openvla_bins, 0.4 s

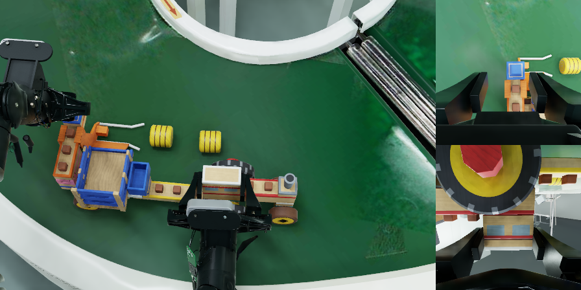R 7 54 968, 5 -80 60, -100 -5 2, 63. L -270 -68 950, 5 -8 100, 99 9 -4, 47. Camera 1019, 0 -43 -90

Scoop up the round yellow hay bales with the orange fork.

129 128 127 128 128 129 79 128 128 128 128 128 128 170
